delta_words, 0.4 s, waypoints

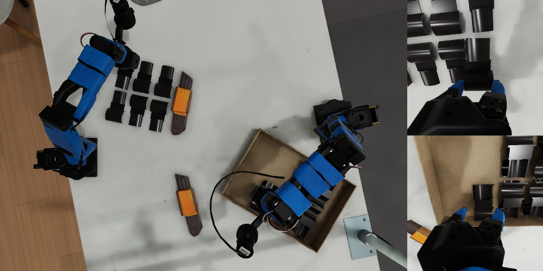R 136 644 -132, -3 100 -2, 84 1 -54, 49. L -186 659 187, 4 100 8, -95 1 30, 41. Camera 710, -1 100 2, 100 1 0

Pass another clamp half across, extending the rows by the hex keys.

R right 5 down 3 near 1 tipaway 1 ccw 1 tipright 1 open 1 L left 17 down 6 away 7 tipnear 5 ccw 5 tipleft 2 close 23
